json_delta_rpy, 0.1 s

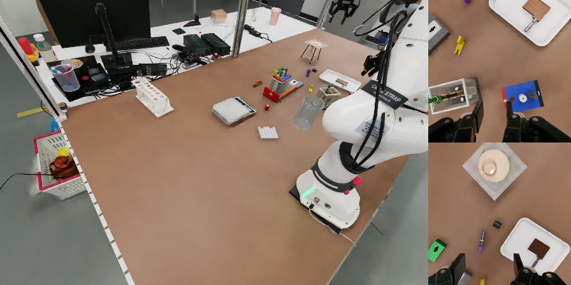R 534 -347 311, 0 0 -100, -76 -64 0, 66. L 186 -100 217, 24 -14 -96, -64 -77 -5, 34. Camera 4 1103 672, 47 -47 -75, -64 -76 8

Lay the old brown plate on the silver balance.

{"right": {"grip": 0.75}, "left": {"position": {"x": 6.5, "y": 12.4, "z": -5.2}, "rotation": {"roll": -1.4, "pitch": -2.1, "yaw": 0.8}}}
